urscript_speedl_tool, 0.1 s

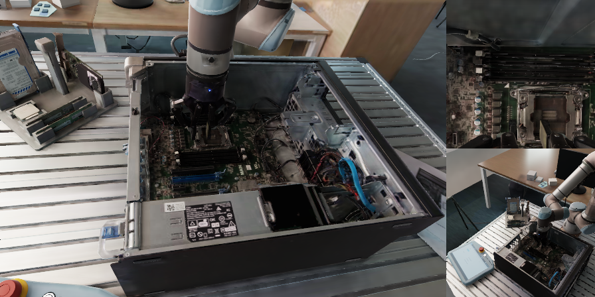R 8 438 431, 0 100 0, 98 0 19, 28. Camera 493, 10 75 66, 99 -13 0

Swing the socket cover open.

speedl(in_tool([0.005, -0.002, 0.038, 0.00, 0.00, 0.00]), a=5)
rq_move(171)
